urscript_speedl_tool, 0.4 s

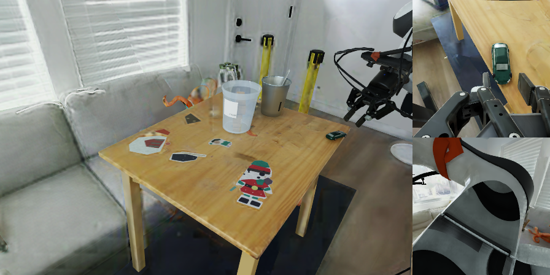R 448 370 714, -64 70 -32, -42 2 91, 41. Camera 420, 0 52 85, 100 0 0

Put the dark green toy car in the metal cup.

speedl(in_tool([-0.003, -0.003, 0.000, 0.01, 0.00, 0.01]), a=5)
rq_move(139)
